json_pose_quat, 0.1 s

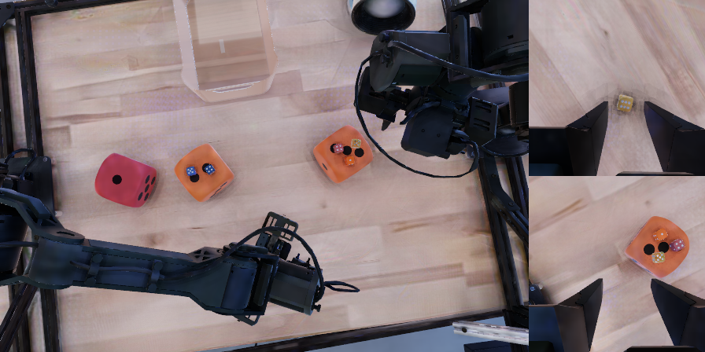R -7 -227 149, -23 12 -97, 44 90 0, 47. L -203 8 24, -13 -20 -97, -85 53 0, 33. Camera -97 -2 703, 9 0 -100, -14 -99 -1
{"right": {"position": [-0.007, -0.227, 0.149], "rotation": [0.127, -0.222, -0.966, -0.031], "gripper": 0.047}, "left": {"position": [-0.203, 0.008, 0.024], "rotation": [0.104, 0.481, -0.869, 0.056], "gripper": 0.033}}

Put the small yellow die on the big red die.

{"right": {"gripper": 0.048}, "left": {"position": [-0.204, 0.005, 0.017], "rotation": [0.105, 0.475, -0.872, 0.057], "gripper": 0.034}}
